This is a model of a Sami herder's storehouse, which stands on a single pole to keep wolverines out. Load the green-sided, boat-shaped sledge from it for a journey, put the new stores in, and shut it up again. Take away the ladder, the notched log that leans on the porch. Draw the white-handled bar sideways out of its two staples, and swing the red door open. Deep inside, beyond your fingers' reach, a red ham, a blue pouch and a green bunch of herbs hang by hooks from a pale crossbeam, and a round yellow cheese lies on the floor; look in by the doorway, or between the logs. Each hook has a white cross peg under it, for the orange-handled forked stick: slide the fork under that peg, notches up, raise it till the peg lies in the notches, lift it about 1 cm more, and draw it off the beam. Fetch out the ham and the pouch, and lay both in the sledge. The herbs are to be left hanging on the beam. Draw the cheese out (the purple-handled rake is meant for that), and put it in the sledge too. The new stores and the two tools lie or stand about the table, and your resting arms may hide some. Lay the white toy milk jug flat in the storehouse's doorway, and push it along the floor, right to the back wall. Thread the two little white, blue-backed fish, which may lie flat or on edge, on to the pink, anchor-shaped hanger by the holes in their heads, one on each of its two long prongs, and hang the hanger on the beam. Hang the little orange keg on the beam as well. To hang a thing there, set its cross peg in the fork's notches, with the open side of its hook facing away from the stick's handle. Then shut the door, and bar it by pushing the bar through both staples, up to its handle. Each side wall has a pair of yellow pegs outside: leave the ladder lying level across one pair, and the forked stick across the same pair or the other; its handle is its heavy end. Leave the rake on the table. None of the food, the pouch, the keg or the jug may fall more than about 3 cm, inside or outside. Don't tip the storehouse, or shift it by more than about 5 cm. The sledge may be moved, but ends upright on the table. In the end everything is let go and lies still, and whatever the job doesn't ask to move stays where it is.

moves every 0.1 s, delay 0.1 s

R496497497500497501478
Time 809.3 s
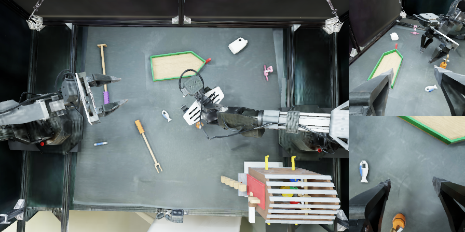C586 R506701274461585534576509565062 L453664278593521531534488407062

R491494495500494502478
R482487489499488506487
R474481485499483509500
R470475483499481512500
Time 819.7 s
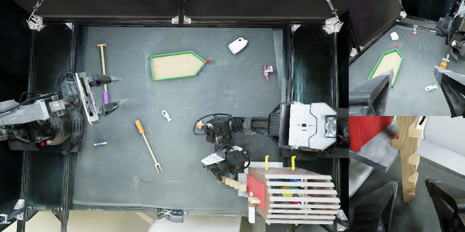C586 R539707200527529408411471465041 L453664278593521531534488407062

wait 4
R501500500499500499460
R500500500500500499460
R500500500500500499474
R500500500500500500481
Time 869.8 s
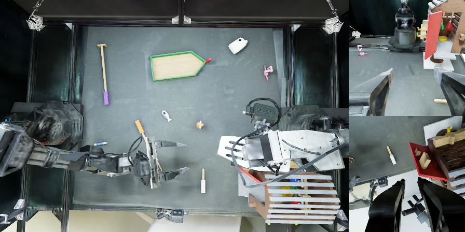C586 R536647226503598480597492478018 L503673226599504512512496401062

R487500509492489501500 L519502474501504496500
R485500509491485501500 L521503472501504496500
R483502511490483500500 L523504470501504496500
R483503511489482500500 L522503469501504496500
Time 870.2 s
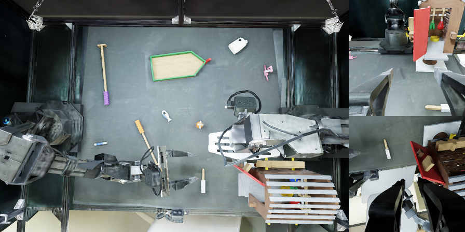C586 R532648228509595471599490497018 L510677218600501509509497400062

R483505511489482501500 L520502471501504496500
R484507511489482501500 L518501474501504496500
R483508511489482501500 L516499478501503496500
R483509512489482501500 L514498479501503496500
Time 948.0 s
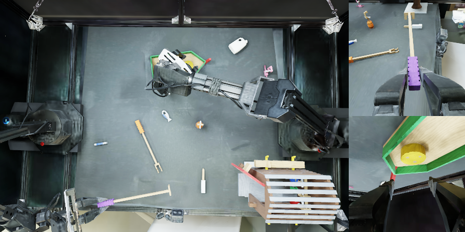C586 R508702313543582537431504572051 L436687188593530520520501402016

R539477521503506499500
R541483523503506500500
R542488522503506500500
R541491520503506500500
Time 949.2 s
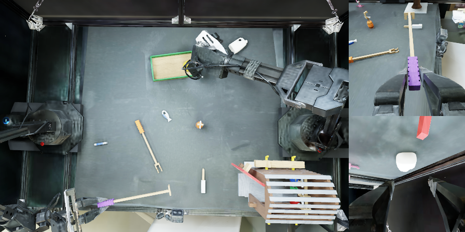C586 R540698325552578534441504581051 L436687188593530520520501402016

R514503509502503500500
R512501508502503500500
R511501507502502500500
R510501507502502501500
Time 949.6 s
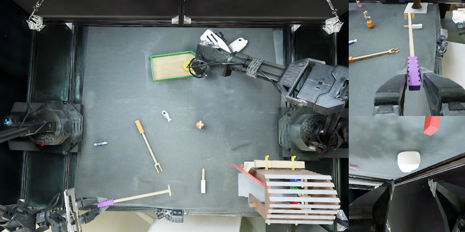C586 R545701327554577534443504582051 L436687188593530520520501402016

R511501508502502501500
R511500508502502500500
R508499506
R505498505
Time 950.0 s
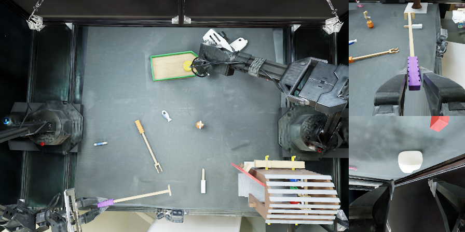C586 R547702328554577534443504582051 L436687188593530520520501402016

R503498504
R503498504
R503498504
R503498504
R503498504
R503498503
R503498503
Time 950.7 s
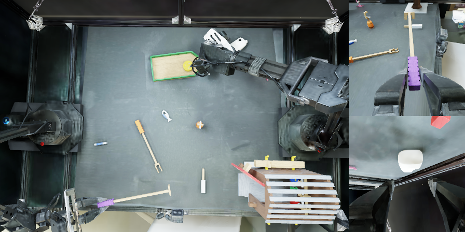C586 R548702328554577534443503582051 L436687188593530520520501402016

R502498503
R502498503
R502498503
R502498503
R502498503
R502498502
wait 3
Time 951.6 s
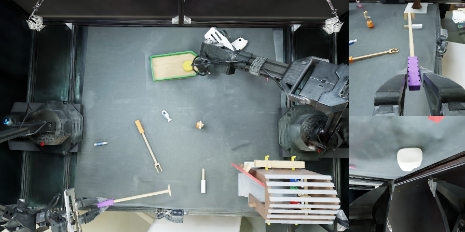C586 R548701329554577534444503583051 L436687188593530520520501402016

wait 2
R501503501500501500505
R502505502500501500505
R504512503
R506518503
R507522503
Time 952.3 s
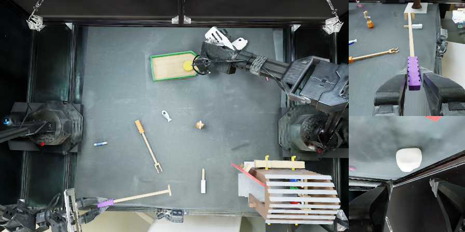C586 R548702329554577534445501583055 L436687188593530520520501402016

R507524503
R506521502
R506519502
R505516501
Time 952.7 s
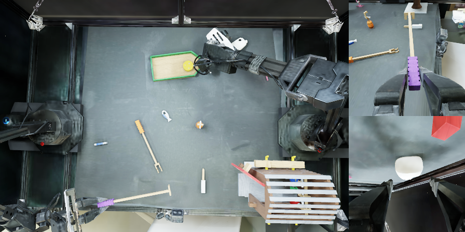C586 R550707331553577535445500583055 L436687188593530520520501402016

R505515501
R506515501
R506516502
R506515501
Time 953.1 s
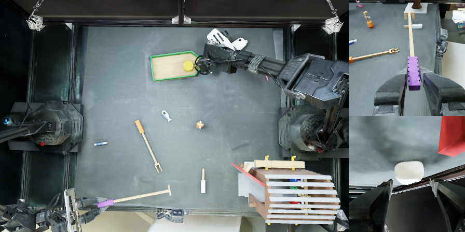C586 R551710331553577535445500583055 L436687188593530520520501402016

R505512500
R504510499
R504509499
R503509499
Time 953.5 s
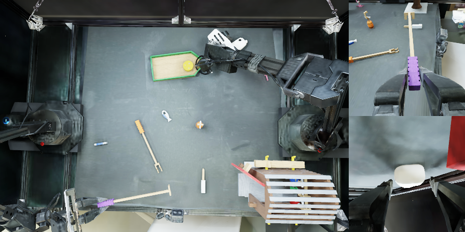C586 R552711332553577535445501583055 L436687188593530520520501402016

R502506499
R500503499
R501502499
R501502499
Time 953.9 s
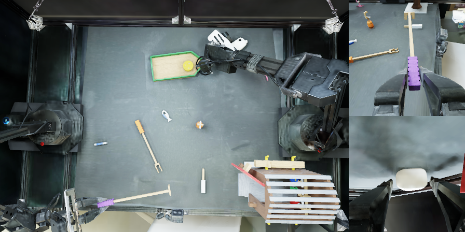C586 R552713332554577534445502583055 L436687188593530520520501402016

R501502499
R501503499
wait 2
R499498499
R498494498
R494484496
R490475494
R485466494
R481461492500497503500
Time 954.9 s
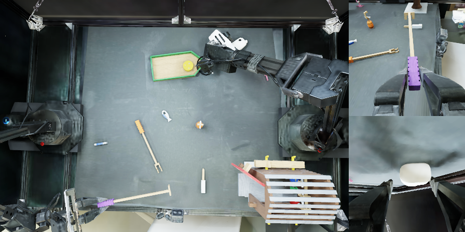C586 R553710330556576532446504584055 L436687188593530520520501402016

R480460491498491505500
R479460489497486506500
R479467487496482507500
R480476484495480507500
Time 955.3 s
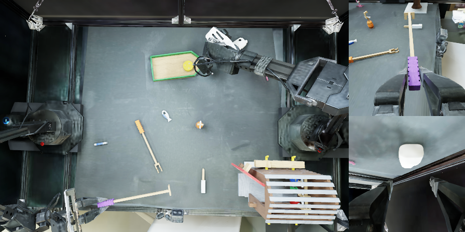C586 R548698328550579535438505578055 L436687188593530520520501402016

R480489484494479508500
R481498485494480507500
R486501489496486505500
R488503491497490504500
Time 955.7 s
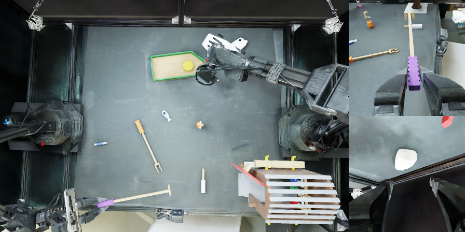C586 R542696324536585539421505562055 L436687188593530520520501402016

R490504492498492503500
R490504493498492503500
R490504493499493503500
R491503493499493503500
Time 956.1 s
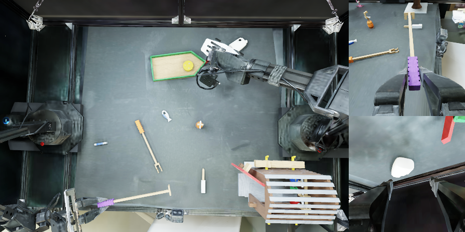C586 R540699323531587539417504555055 L436687188593530520520501402016

R492503493499493503500
R492502494498493503500
R492501494499494502500
R494499496499497501500
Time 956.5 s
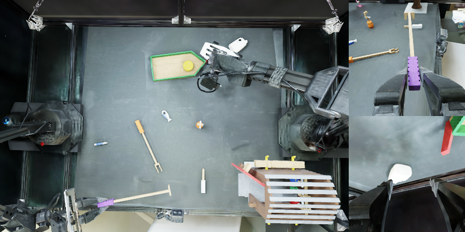C586 R539701321527588539414504550055 L436687188593530520520501402016

R495497497
R495496497
R494496498
R494496498
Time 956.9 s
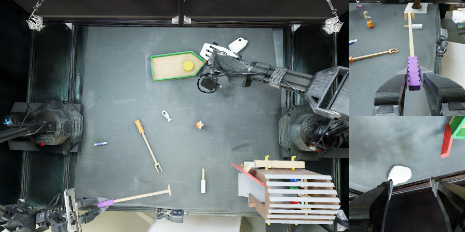C586 R539702321526588539413504549055 L436687188593530520520501402016

R494496498
R494496498
R495496498
R494496498
R494496498
R494496498
R494496498
R494496498
R494496498
R494496498
R494496498
R494496498
R494496498
R495496498
R496496499
R497496500
R497496500
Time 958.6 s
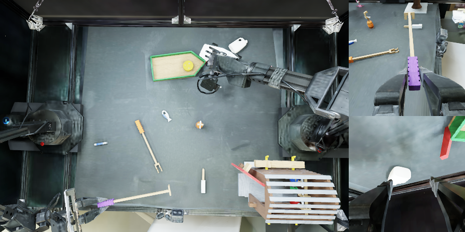C586 R538702320525589539413504548055 L436687188593530520520501402016

R497496500
R497496501
R497496500
R500496503502501501500
R504497506504504499500
R511498511507508497500
R515499514508510496500
R516501515507510495500
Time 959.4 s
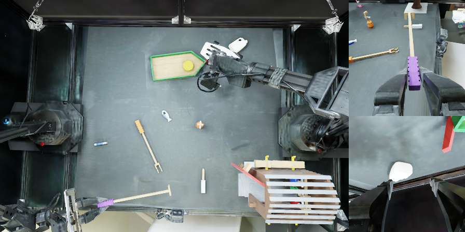C586 R540701322529586542415503553055 L436687188593530520520501402016

R510502511504507496500
R510503510504506497500
R509502509504506497500
R509502510504506497500
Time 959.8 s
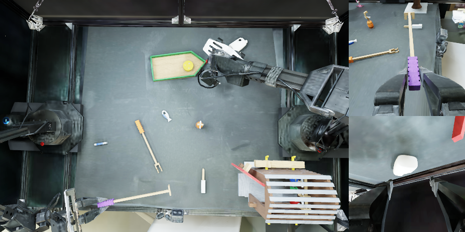C586 R544701325536582545420503560055 L436687188593530520520501402016

R509502509503505497500
R509502509503505498500
R509502509504505498500
R508502509504506498500
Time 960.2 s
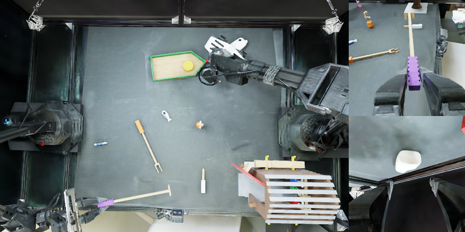C586 R547701327540579546423502564055 L436687188593530520520501402016

R506502507502504498500
R504502505
R501501504
R502502503
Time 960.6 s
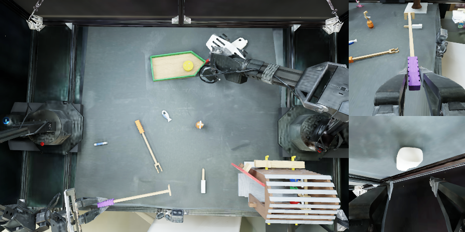C586 R548701328543578546425502567055 L436687188593530520520501402016

R502502503
R501501503
R501501503
R502502503
R502502503
R502502503
R501502502
R502502503
R501501502
R501501502
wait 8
R501504501500503500500
R502508501500506500500
R503515502500511499500
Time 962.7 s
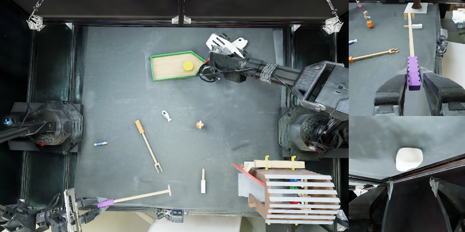C586 R549702329545577545427502569055 L436687188593530520520501402016

R504519503499513500500
R503518502499512500500
R504515502499509500500
R503511502500506500500
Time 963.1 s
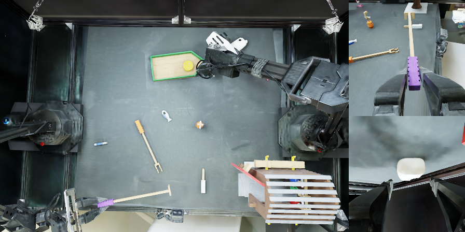C586 R550708330551577539438502578055 L436687188593530520520501402016

R503510501500504500500
R502507502
R502507501
R502507502
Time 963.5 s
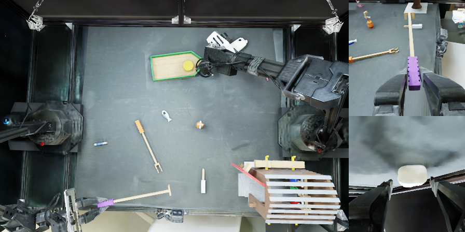C586 R551711331553577536441502581055 L436687188593530520520501402016

R503507502
R503506502
R503504500
R503502500
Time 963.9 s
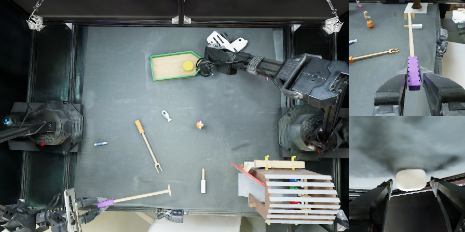C586 R551713332553577536441502581055 L436687188593530520520501402016

R502502498
R502502498
R503502498
R502501498
R502501498
R502501498
R502501498
R502501498
R502501498
R502501499
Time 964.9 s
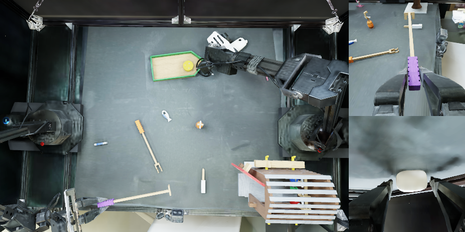C586 R552713332553577536441502581055 L436687188593530520520501402016

hold
hold
R500500500500500500479
R500500500499500500479
R500500499499500500487
